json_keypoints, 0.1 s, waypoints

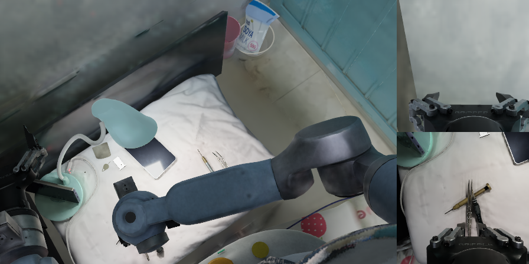R 303 98 122, 6 11 -99, -13 -98 -11, 21. L 535 208 462, 95 -14 -29, -15 -99 -2, 104. Camera 127 49 1284, 26 -17 -95, -54 -84 0
{"right": {"points": [296.3, 85.6, 240.9, 305.8, 118.5, 124.0, 300.3, 78.3, 119.4]}, "left": {"points": [421.7, 224.9, 496.8, 526.0, 147.1, 460.8, 544.6, 269.3, 462.9]}}

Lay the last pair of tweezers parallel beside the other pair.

{"right": {"points": [297.9, 87.3, 232.1, 307.4, 119.9, 115.2, 302.0, 80.5, 110.7]}}
